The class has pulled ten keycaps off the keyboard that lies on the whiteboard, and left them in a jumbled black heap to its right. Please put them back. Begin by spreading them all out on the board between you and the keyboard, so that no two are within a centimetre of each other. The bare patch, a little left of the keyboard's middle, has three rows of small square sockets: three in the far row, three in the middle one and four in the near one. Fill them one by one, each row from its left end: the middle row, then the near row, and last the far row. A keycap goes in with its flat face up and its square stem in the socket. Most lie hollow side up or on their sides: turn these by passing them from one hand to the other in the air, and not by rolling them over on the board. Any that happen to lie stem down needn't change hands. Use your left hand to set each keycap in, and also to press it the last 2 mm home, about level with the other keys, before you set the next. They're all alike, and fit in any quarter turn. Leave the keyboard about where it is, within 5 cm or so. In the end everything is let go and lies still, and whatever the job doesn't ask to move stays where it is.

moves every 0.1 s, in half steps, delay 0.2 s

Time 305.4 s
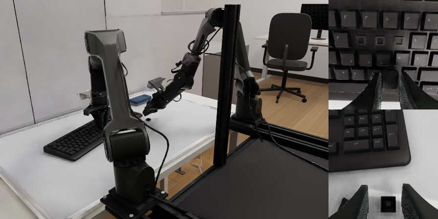C521 R480611524436568535551504586030 L438615486499600498536502593014

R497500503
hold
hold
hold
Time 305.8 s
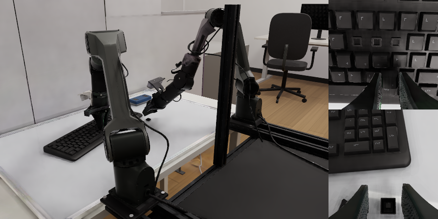C521 R479610524435567536551503586030 L438615486499600498537502593014

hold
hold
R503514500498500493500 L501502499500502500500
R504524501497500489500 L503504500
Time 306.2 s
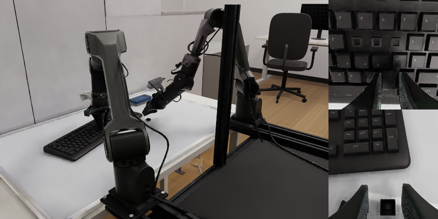C521 R479610525435566537551503586030 L438615486499600498537502593014

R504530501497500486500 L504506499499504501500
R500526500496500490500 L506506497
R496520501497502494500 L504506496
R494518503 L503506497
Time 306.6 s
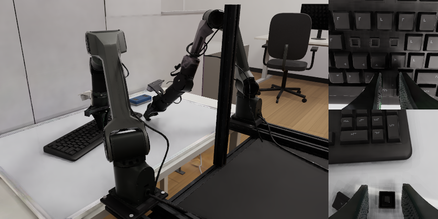C521 R480614524438570536550500587030 L438616486499600498537502593014

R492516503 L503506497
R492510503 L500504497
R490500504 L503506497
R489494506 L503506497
